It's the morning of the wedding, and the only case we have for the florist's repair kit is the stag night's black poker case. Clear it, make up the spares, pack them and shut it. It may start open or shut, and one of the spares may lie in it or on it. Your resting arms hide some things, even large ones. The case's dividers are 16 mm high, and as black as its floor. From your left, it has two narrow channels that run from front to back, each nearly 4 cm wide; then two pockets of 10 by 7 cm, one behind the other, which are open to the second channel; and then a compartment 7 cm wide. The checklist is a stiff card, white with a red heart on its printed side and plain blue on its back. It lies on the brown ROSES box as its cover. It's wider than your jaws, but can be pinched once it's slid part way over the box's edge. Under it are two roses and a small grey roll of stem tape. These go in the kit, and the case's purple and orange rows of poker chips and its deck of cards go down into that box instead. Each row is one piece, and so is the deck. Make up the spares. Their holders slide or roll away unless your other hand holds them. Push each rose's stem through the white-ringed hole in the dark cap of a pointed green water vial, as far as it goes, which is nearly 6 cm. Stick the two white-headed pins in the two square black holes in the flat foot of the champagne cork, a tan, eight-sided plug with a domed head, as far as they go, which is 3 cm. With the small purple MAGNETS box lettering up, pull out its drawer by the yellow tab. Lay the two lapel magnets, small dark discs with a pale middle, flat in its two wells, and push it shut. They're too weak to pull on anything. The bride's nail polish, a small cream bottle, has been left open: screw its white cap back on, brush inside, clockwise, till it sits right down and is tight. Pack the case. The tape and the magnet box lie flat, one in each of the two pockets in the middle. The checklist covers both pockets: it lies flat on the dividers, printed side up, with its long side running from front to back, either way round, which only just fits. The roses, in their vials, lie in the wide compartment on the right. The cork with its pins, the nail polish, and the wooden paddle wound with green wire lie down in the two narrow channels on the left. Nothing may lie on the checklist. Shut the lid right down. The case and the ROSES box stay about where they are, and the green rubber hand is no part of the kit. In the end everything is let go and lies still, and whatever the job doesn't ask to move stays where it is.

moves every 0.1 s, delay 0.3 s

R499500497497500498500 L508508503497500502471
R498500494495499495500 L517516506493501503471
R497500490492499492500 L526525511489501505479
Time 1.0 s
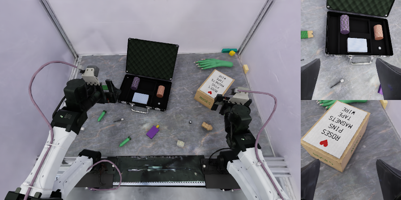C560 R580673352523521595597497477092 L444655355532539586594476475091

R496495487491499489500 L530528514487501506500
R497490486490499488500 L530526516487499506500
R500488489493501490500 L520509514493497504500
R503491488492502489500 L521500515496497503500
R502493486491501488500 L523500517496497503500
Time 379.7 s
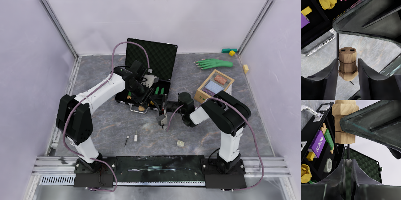C560 R487689360402510518493402516010 L482689352543590507570472434030

R505503497498495499491 L497501501
R505503498498496499491 L496501500
R504503498498496499491 L495501499
R503503497498496499491 L495502498
R502503497498496499491 L495503497
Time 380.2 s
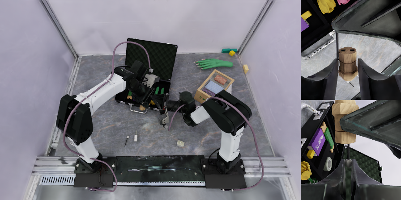C560 R488689361402510517493402517010 L483688352544589508569472433030

R502502497498497499491 L495503497
R502502497498497499491 L495503497
R502502497498497499491 L495502497
R502502497499497499491 L495502497
R501501498 L495502497
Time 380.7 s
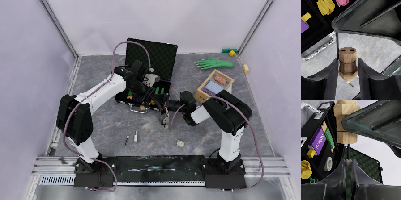C560 R489689361402510517493402517010 L483688353544589508569472433030

L495502498
L495502499
R500498500 L496502500
L496502501
L496502501
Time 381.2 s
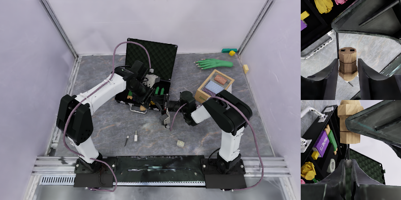C560 R488691360401511513492402519010 L483688352544589507568471433030

R499498499 L497502501
R498498498 L497501502
R497498495501499501491 L498501502501499501490
R496497494501498501491 L498500503
R496497494 L499500503
R494497492 L499500504502499500490
R492497489501497501491 L500499505
R492497488501496501491 L500499505
R490496486501496501491 L501498506503499499490
R489496485501495501491 L502498508504500498490
R489495484501495501491 L503497508504500498490
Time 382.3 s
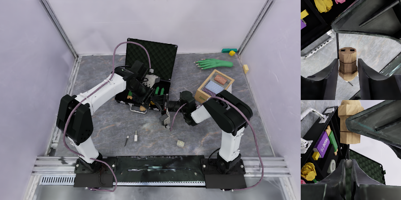C560 R488691359401512512491402519010 L483688351544590506568471433030

R488495483501495502491 L504497509504500498490
R487494482502495502491 L505496511505500497490
R487494482502495502491 L506496512506500497490
R486493481502495502491 L507495514507500496490
R486493480502495502491 L509494516507500495490
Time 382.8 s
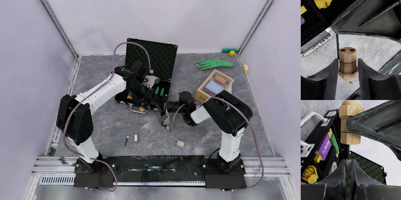C560 R487691358401512511490403520010 L482688350542590504569471434030

R486492479502494503491 L510494517508500495490
R486492478502494503491 L511493518508500494490
R486492478502493503491 L513493519509500494490
R487491479502493503491 L513492520510500493490
R488491480502494503491 L514492521510500493490
